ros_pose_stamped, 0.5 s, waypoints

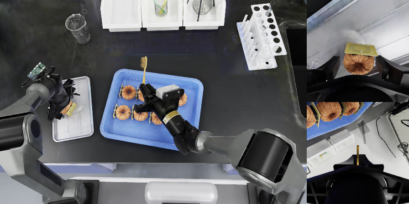R 327 82 145, 80 57 -16, -43 75 51, 4. L 314 400 19, 6 19 -98, -95 31 0, 70. Camera 2 4 856, 36 7 -93, 2 -100 -7
right_pose: {position: {x: 0.3274, y: 0.0824, z: 0.1445}, orientation: {x: -0.031, y: 0.761, z: 0.355, w: 0.543}}
right_gripper: {position: 0.0037}
left_pose: {position: {x: 0.3145, y: 0.3998, z: 0.0186}, orientation: {x: -0.585, y: 0.805, z: 0.061, w: 0.082}}
left_gripper: {position: 0.0704}

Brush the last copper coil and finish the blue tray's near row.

right_pose: {position: {x: 0.3274, y: 0.0821, z: 0.1443}, orientation: {x: -0.031, y: 0.761, z: 0.355, w: 0.543}}
right_gripper: {position: 0.0000}
left_pose: {position: {x: 0.3163, y: 0.3988, z: 0.0226}, orientation: {x: -0.585, y: 0.804, z: 0.057, w: 0.089}}
left_gripper: {position: 0.0118}
